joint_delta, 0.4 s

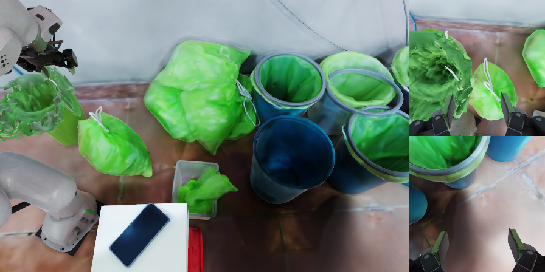R joints -3 -62 -8 -160 -4 125 -5, 346 -532 381, 46 0 -89, -2 -100 0, 88. L joints 3 -59 3 -145 13 101 -31, 299 557 444, 24 21 -95, 59 -81 -3, 70. Camera -33 -78 1065, 44 21 -87, 42 -91 0

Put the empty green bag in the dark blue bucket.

L442480466491448471524501
